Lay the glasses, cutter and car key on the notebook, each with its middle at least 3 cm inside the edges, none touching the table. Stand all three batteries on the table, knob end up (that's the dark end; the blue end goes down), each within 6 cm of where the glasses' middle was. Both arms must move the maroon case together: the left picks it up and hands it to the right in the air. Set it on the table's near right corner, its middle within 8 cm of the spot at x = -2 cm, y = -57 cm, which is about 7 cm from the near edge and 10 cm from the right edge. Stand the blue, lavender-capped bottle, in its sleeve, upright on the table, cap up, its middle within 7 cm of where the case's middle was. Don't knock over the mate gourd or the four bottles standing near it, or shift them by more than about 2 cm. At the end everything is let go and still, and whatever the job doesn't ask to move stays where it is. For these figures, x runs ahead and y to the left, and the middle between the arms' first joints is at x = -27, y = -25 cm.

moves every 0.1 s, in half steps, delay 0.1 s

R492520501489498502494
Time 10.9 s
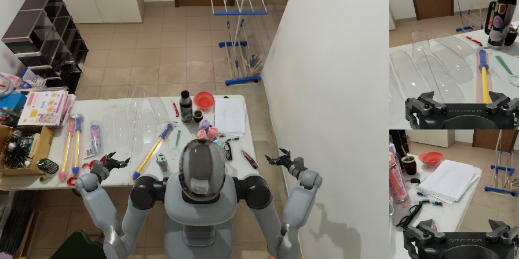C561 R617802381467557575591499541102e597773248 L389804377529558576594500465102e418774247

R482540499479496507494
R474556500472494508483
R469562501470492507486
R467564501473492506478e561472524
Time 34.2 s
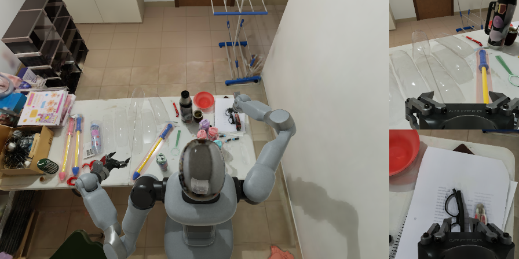C561 R568834471495594534598499519032e606716376 L389804377529558576594500465102e418774247

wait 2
R483498491496510501500
R466496484493520503500
R442494481491526505505
R435494475491530507505e469492517
R433494475491532507507e469496517
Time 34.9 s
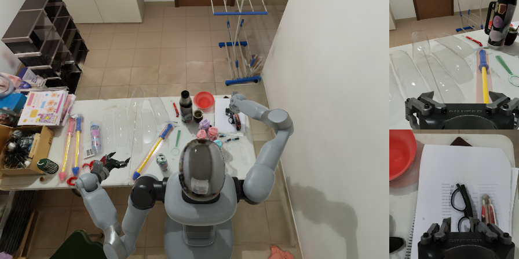C561 R563834467498595530600501505034e604716377 L389804377529558576594500465102e418774247

R441494478489532504500
R438498480489532508506
R441504478489532508500
R445506479491532509506e488556500
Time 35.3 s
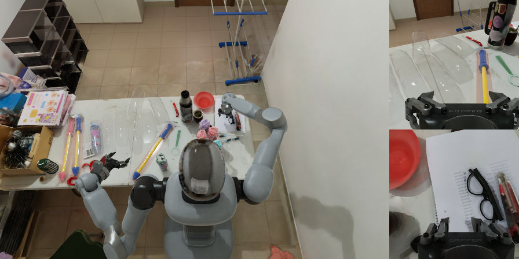C561 R549834461499598521597506477042e597718380 L389804377529558576594500465102e418774247

R443508479489532508505e490568496
R439512474486536512507
R443510479488536510500
R445512479488534510500
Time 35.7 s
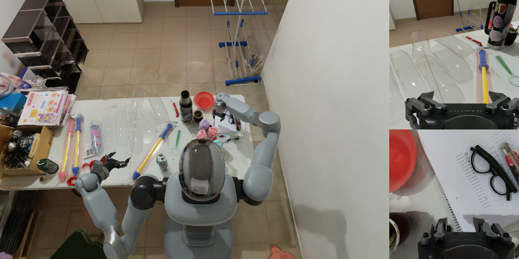C561 R540835457499599513589507456048e594727381 L389804377529558576594500465102e418774247

R447514479488530512500
R465508488492520509500
R473506490493518507500
R473504490493518505500e485546490
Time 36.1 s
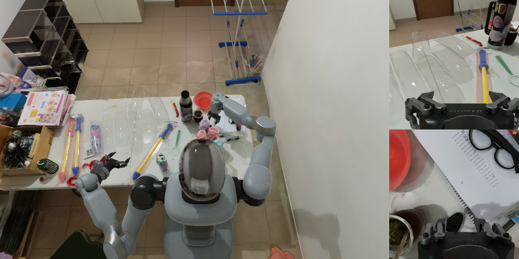C561 R531838453494600507578509438051e591738380 L389804377529558576594500465102e418774247

R471506489493516505500e484548489
R472506487495514507500
R485504494497510504500
R489502494497506504500
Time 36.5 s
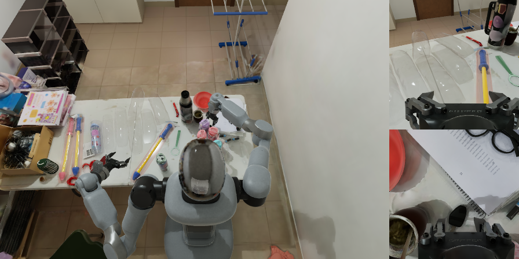C561 R527839451492600503570508429051e588746378 L389804377529558576594500465102e418774247

R486500496495508503500e486538488
R488502496495508503500e482544485
R479504491495508507500
R487502494497508504500
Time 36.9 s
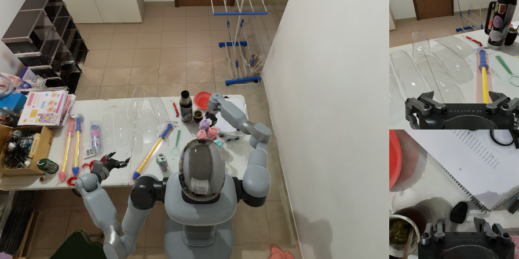C561 R525840450490599501566508425051e586751376 L389804377529558576594500465102e418774247

R488502496498508502500
R488502496e489520492
R494500499e491520492
R492500497
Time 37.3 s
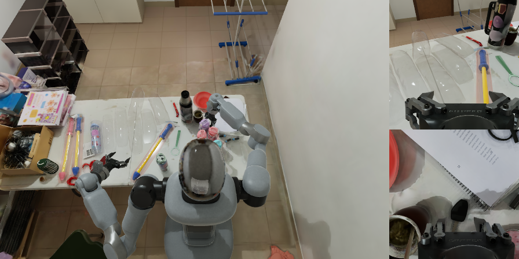C561 R523840449490599501563507423051e584753376 L389804377529558576594500465102e418774247

hold
hold
hold
R498510500500502500500
R500522502
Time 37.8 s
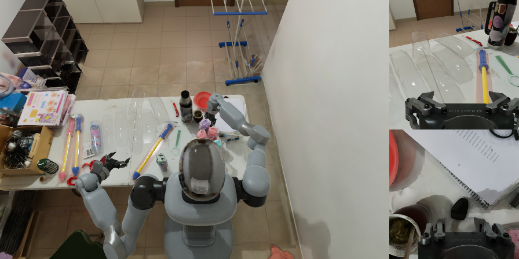C561 R523840449489599500563507423051e584754375 L389804377529558576594500465102e418774247

R500534502500504502500
R500538502500506500500
R500536500e481524491
R496530499e481522491
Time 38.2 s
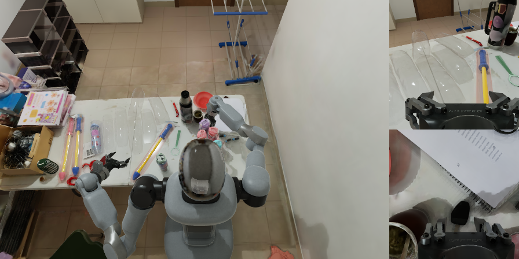C561 R523846450489599501561508421051e582756375 L389804377529558576594500465102e418774247

R494522497
R498516500
R500508502500502502460
R498504500500502502460
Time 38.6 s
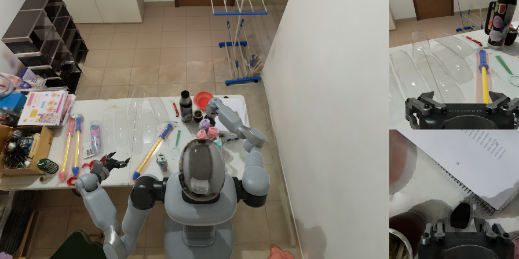C561 R523851450489599501560507421045e579759373 L389804377529558576594500465102e418774247

R498500500500500500460
R498500500500500500466
R500500500500500500466
R500500500500500500466
